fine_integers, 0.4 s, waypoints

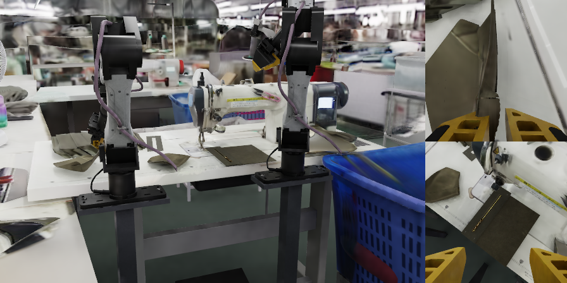R 202 -229 295, 54 38 -75, 57 -82 0, 50. L 263 244 76, 52 15 -84, -29 -90 -34, 9. Camera -964 352 418, 91 -33 -27, -34 -94 0
20248,-22854,29482,-26287,-8226,-9888,4994,26336,24392,7581,-27340,5436,-7283,878

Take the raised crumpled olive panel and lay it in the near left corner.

20248,-22841,29471,-26288,-8229,-9894,5036,24835,23603,5787,-26353,3769,-7681,0
